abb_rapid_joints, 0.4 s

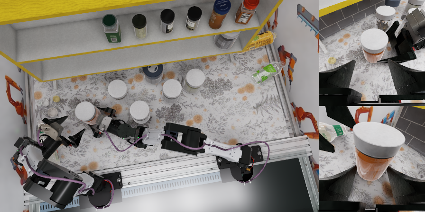R joints 69 148 87 62 14 -8, 283 284 33, 58 81 1, 81 -58 14, 81. L joints 49 88 44 -60 78 105, 254 355 100, 69 -69 -22, -70 -71 1, 91. Camera 36 42 1130, 22 -4 -98, -18 -98 0
T_ROB_R: MoveAbsJ [69.3,148.2,87.4,61.7,13.9,-8.0], vmax, fine, tool0;
T_ROB_R: g_MoveTo 81.2;
T_ROB_L: MoveAbsJ [49.5,87.8,43.9,-60.5,77.9,105.2], vmax, fine, tool0;
T_ROB_L: g_MoveTo 90.7;

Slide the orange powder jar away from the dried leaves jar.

T_ROB_R: g_MoveTo 65.7;
T_ROB_L: MoveAbsJ [49.6,89.3,43.8,-64.8,80.0,106.9], vmax, fine, tool0;
T_ROB_L: g_MoveTo 90.6;
